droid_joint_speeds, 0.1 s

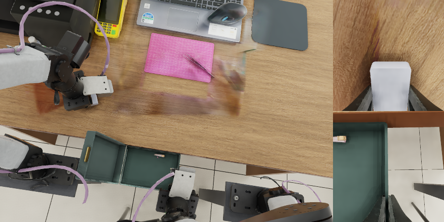R joints 109 113 46 -36 33 114, 12 -67 -14, 58 0 -82, -1 -100 -1, 3. L joints -14 89 36 -35 5 51, 209 241 17, 1 -10 -100, -91 -41 3, 34. Camera 3 11 705, 30 -2 -95, 15 -99 7

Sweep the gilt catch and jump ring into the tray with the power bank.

[0.00, 0.00, 0.00, 0.00, 0.00, 0.00, 1.00, 0.00, 0.00, 0.00, 0.00, 0.00, 0.00, 0.74]
